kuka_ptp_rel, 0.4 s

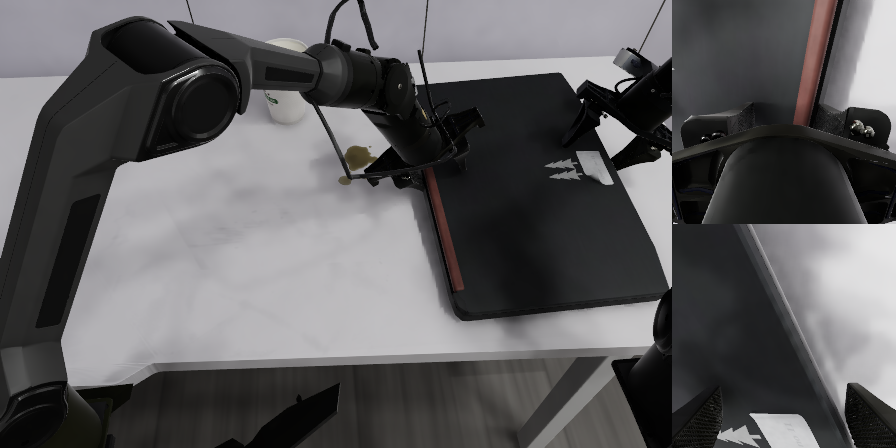R joints -25 113 -67 31 56 -23, 343 -357 45, 9 42 -91, -36 -83 -42, 69. L joints -51 131 -94 -18 28 -44, 326 -136 44, 17 -48 -86, -11 86 -50, 54. Camera -184 36 593, 62 -3 -79, -8 -100 -2

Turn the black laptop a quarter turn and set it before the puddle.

R: PTP_REL {A1 1.42, A2 -1.82, A3 2.24, A4 -0.91, A5 -0.90, A6 1.80}
R: GRIP(66.5)
L: PTP_REL {A1 -0.20, A2 -1.01, A3 1.50, A4 0.06, A5 0.50, A6 -1.60}
L: GRIP(50.4)
